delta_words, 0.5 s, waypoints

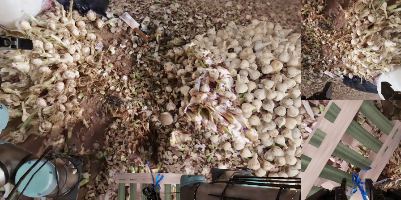R 21 979 -68, 0 91 42, -51 -36 78, 38. L -388 595 359, 5 89 46, -100 1 9, 88. Camera 1162, 0 95 30, 100 0 0

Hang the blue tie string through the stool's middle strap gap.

R right 11 up 77 away 2 open 1
